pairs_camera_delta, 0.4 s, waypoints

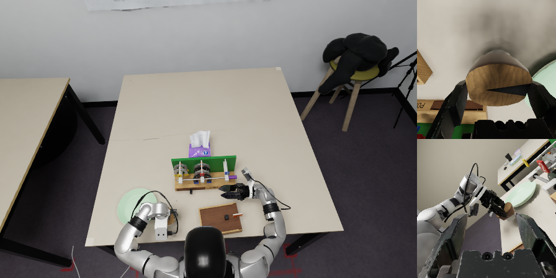R 58 221 1006, -100 0 -9, -9 -19 98, 62. L -183 346 1069, 3 43 90, -100 4 1, 71. Camera 1150, -1 -57 -82

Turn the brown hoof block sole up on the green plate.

R: position x=+0 y=+0 z=-1 rotation rx=+0.2 ry=+0.3 rz=-0.3 grip=+1 | L: position x=-5 y=-2 z=+2 rotation rx=+0.3 ry=-1.5 rz=-0.3 grip=-41
